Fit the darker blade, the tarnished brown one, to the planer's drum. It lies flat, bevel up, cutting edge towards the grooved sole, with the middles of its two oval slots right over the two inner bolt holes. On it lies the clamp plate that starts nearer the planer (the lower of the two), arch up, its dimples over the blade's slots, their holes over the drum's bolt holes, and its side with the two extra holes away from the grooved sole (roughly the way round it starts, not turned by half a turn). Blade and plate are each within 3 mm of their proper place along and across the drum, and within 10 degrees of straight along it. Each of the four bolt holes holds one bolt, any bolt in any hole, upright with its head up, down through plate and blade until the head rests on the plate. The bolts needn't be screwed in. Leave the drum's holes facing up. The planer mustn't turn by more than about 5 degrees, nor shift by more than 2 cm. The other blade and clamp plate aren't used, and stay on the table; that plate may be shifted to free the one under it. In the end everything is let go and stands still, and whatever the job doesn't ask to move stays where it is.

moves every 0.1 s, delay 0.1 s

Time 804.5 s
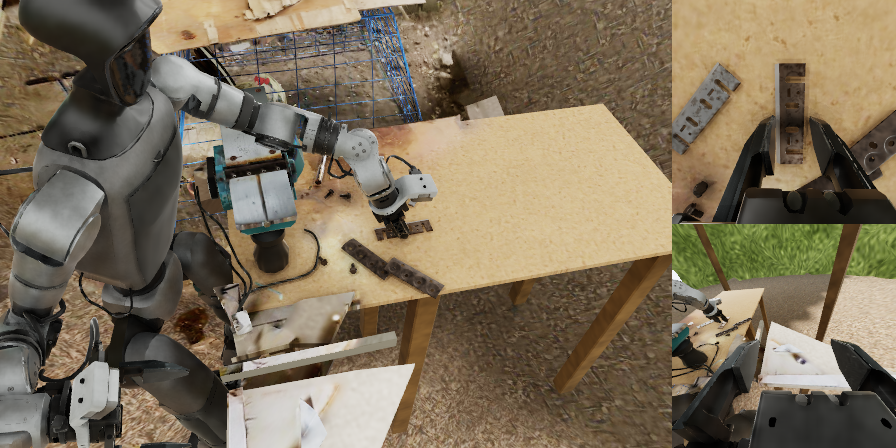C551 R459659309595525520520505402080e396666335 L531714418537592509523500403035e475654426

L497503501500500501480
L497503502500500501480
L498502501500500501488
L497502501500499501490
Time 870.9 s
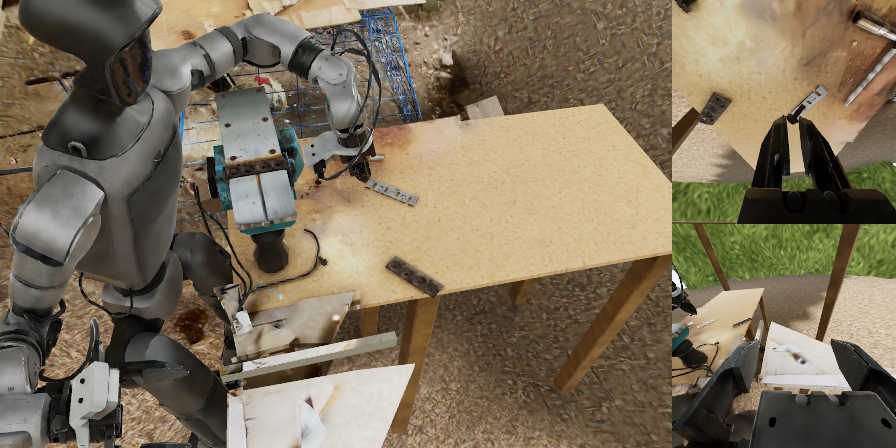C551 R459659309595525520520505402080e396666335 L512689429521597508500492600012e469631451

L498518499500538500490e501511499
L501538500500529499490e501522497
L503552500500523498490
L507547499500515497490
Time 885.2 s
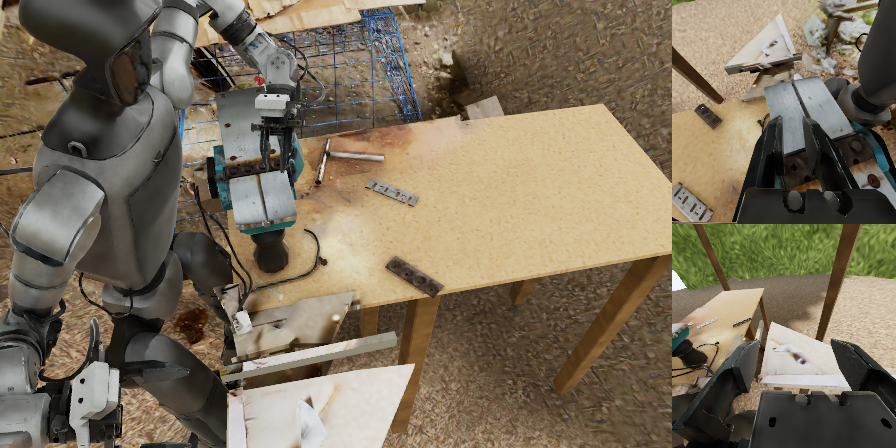C551 R459659309595525520519505402080e396666335 L475670410499553415400501501020e444617463

L529489454503489501500
L526490457503490501500
L525493462506491501500
L524495466508491501500
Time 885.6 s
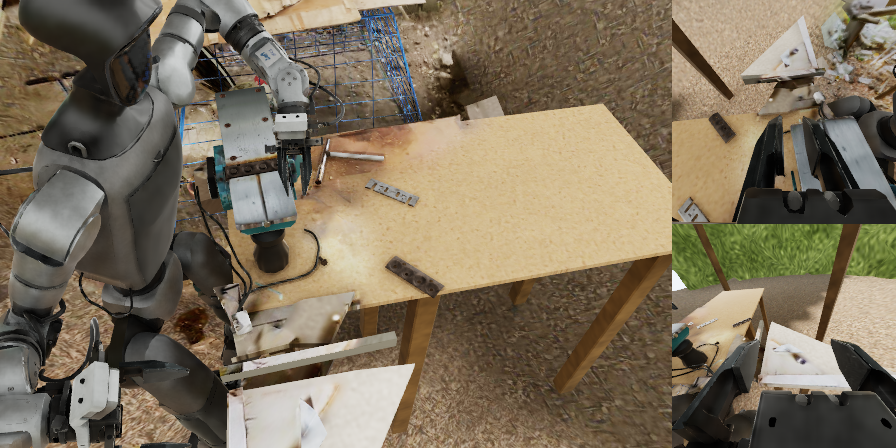C551 R459659309595525520519505402080e396666335 L485667394508555417401499490020e450623462

L523500473513490502500
L522504478516489502500
L521512486524488505500e548517464
L520519494530487507500e549509454
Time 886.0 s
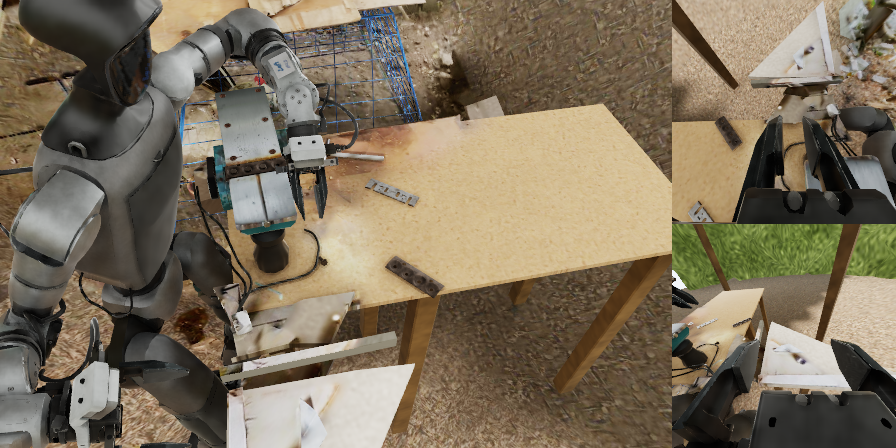C551 R459659309595525520519505402080e396666335 L492668383515569429402500480020e465631454

L514528510538487510500
L510532522544488512500
L504540531546489515500
L501542533545490517500
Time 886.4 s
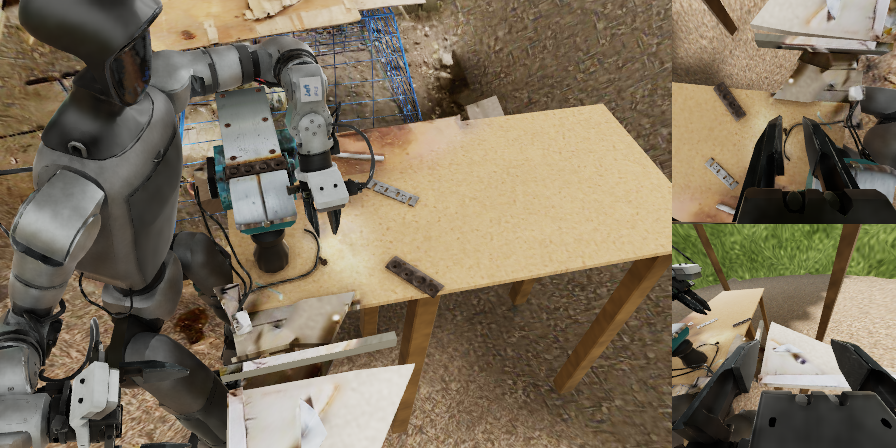C551 R459659309595525520519505402080e396666335 L495679386509595471405500468020e478632435

L501546531540490516500e511493446
L502547527537490514500
L506547522529491509500
L511542517523492505500
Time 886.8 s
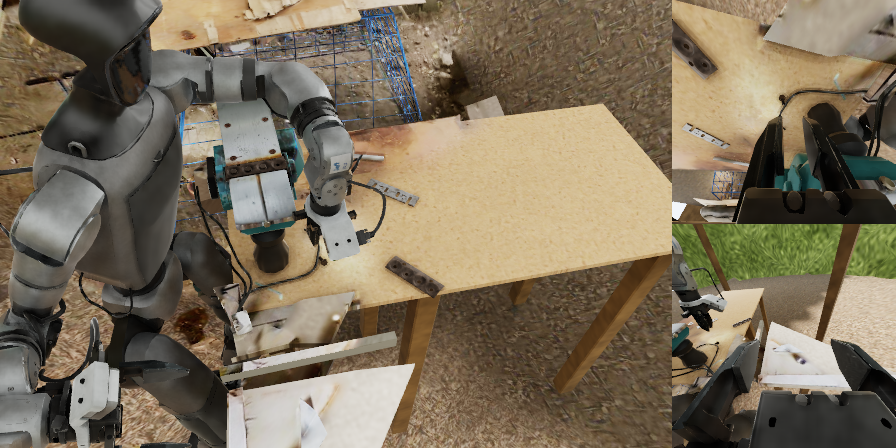C551 R459659309595525520519505402080e396666335 L492697394488598515409495459020e481633416

L513532512514494501500
L514525509510496499500
L513514506505498498500
L512507503503500497500
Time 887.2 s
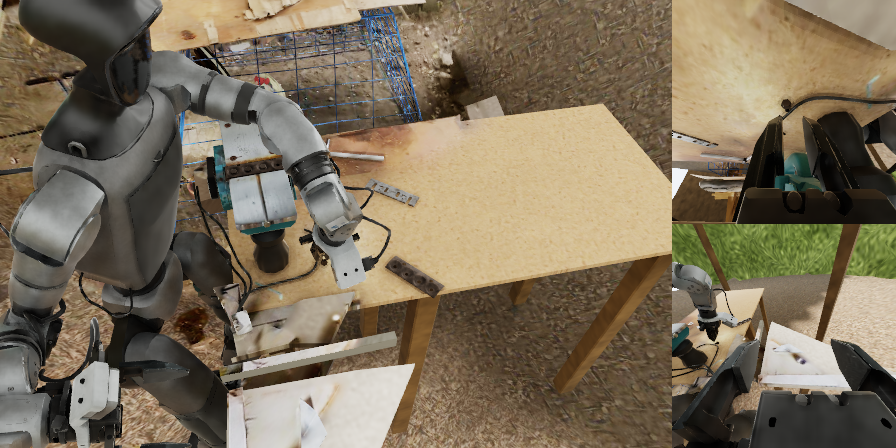C551 R459659309595525520519505402080e396666335 L492708397481594527412496454020e479639405

L511500502501500496500
L509498501501501496500
L507496499501501497500
L507496499501501497500
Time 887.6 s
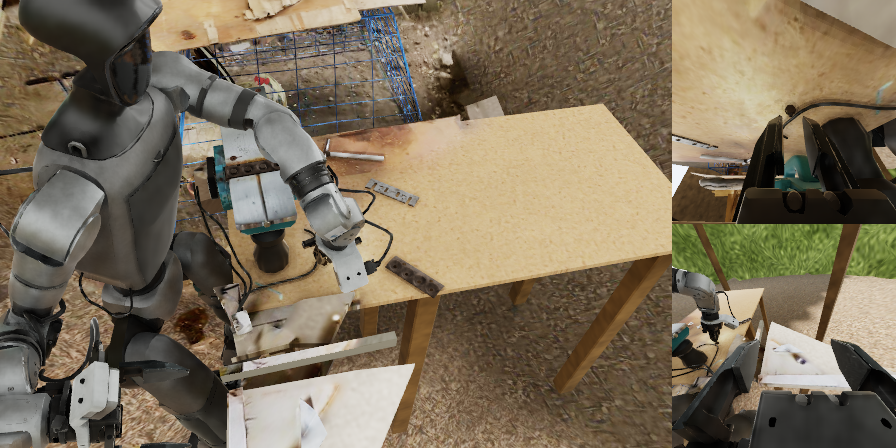C551 R459659309595525520519505402080e396666335 L493709397482594528412497453020e478641403

L507496499501501497500
L507496499500501497500
L506496499
L505497499
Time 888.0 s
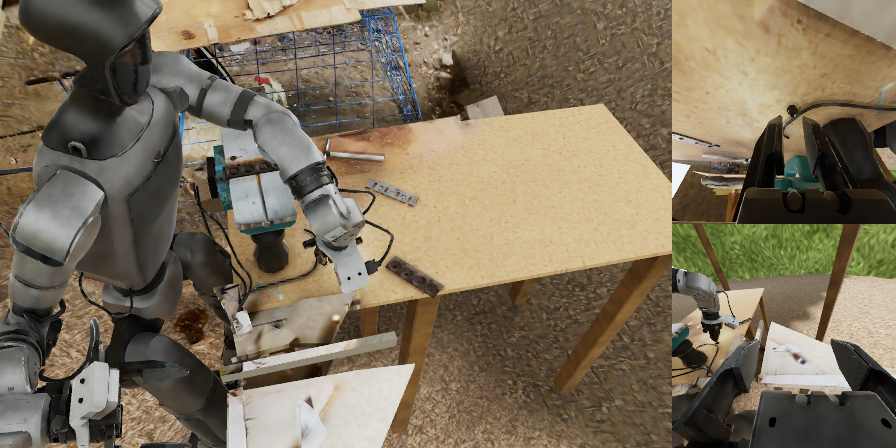C551 R459659309595525520519505402080e396666335 L494709397483594528412498453020e478641402

L503498500
L502499500
hold
hold
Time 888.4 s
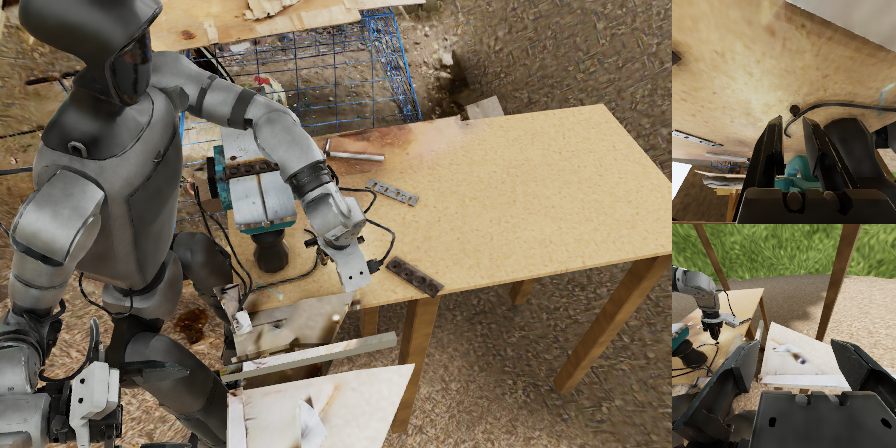C551 R459659309595525520519505402080e396666335 L495708397484595528411499454020e478640402

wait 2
L499501500500498500500
L498502501501497500500
L497503502501495500500
L495504503501496501500
L495504502500496502500
L495505502500496502500
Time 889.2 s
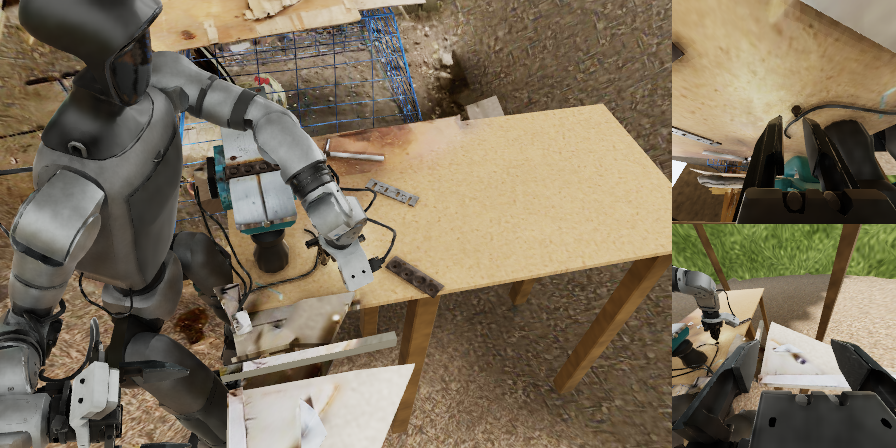C551 R459659309595525520519505402080e396666335 L495709398484595528413501450020e478641402

L495505503501495501500
L494506502501496502500
L495504501501497502500
L496504502
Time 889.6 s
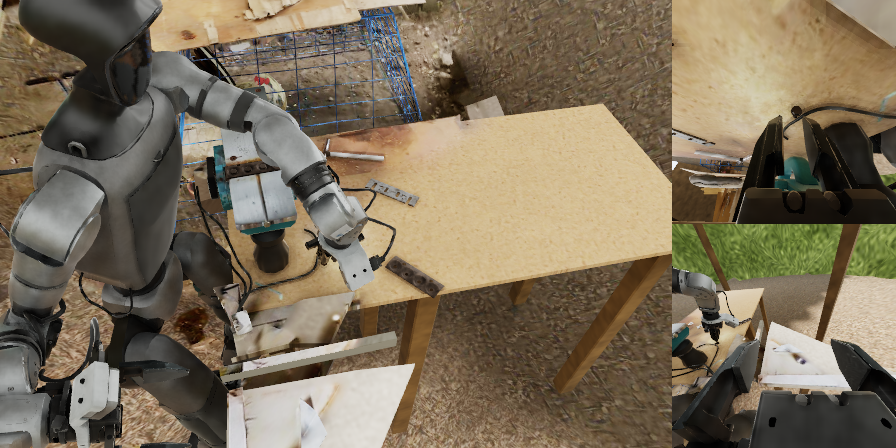C551 R459659309595525520519505402080e396666335 L494710398482594528416500446020e477642402

L498505503501499500500
L498506502
L498506502501498500500
L498506501
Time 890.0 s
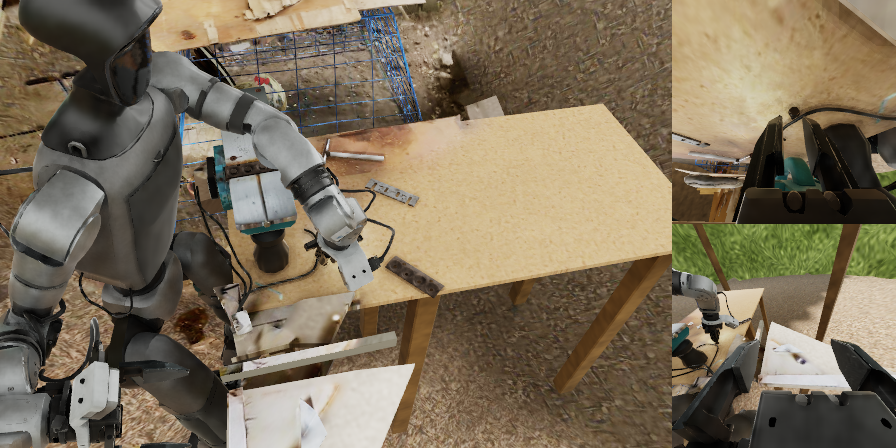C551 R459659309595525520519505402080e396666335 L494711398481594528417500445020e477643401

L499506502
L500505502
L500505502
L499506502
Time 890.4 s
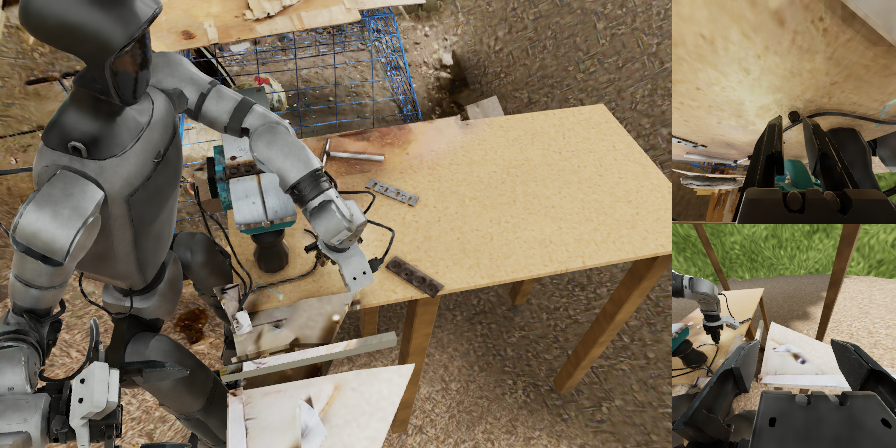C551 R459659309595525520519505402080e396666335 L494712398481594527417500443020e476644400

L499505502
L499503502
L500502502
L499502502
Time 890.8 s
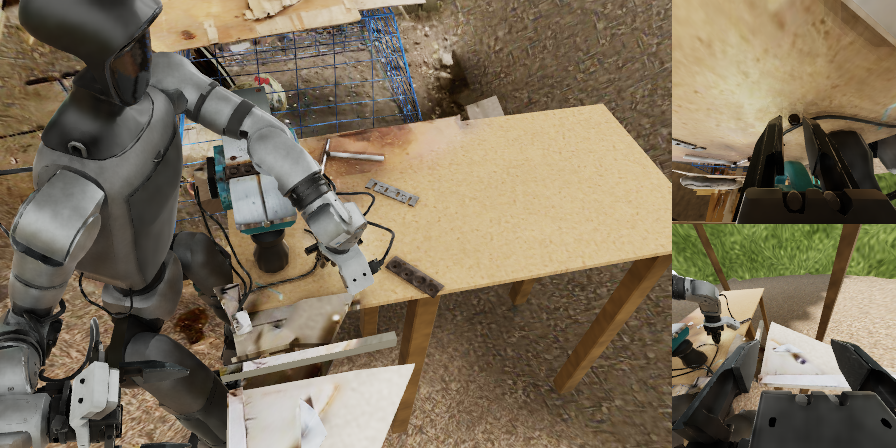C551 R459659309595525520519505402080e396666335 L494713398481594527418500443020e475645400

L499502503
L499502503
L498502502
L499501501
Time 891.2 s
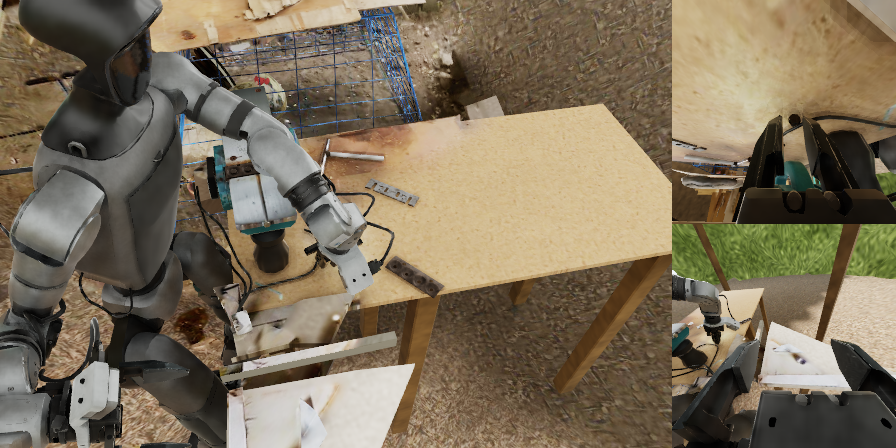C551 R459659309595525520519505402080e396666335 L494714399481594528417500444020e475645400

hold
hold
hold
hold
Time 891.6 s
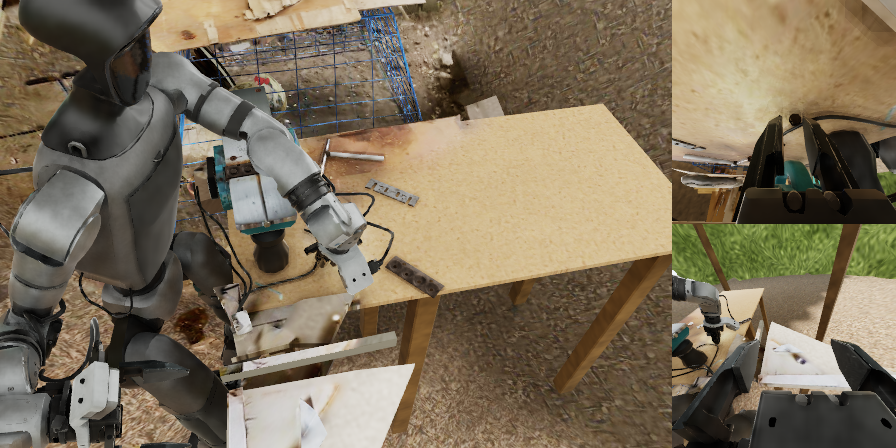C551 R459659309595525520519505402080e396666335 L493714399481594528417500444020e475645399

L500501500
hold
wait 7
L500501500500501500486
L500500500500501500486
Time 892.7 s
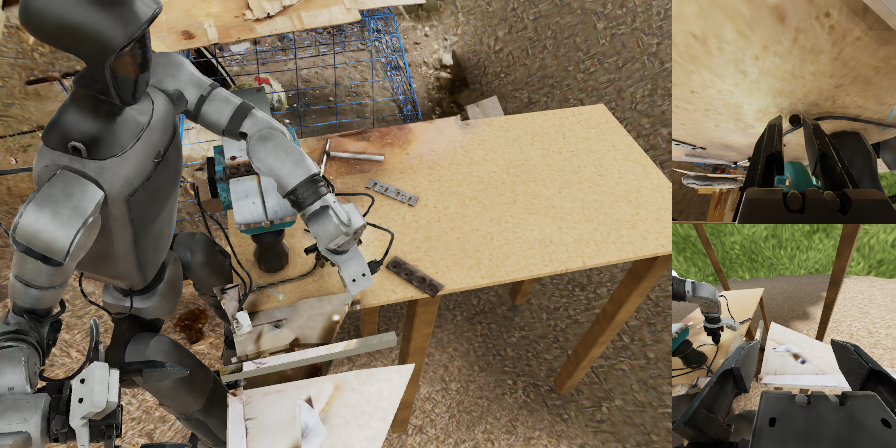C551 R459659309595525520519505402080e396666335 L494714399481594528417500444013e475646399

L500500500500500500493
L499500499499500501495
L499500500499500501495
L500500500500500500495
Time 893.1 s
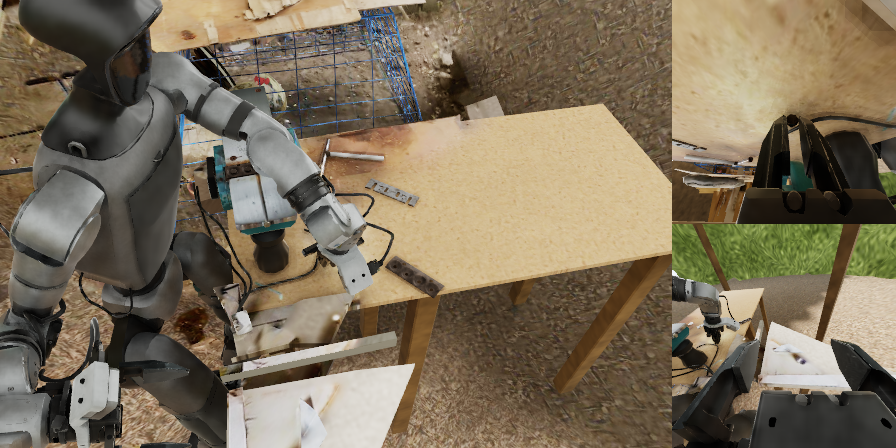C551 R459659309595525520519505402080e396666335 L494714399481594528417500444012e475646399

hold
hold
hold
hold
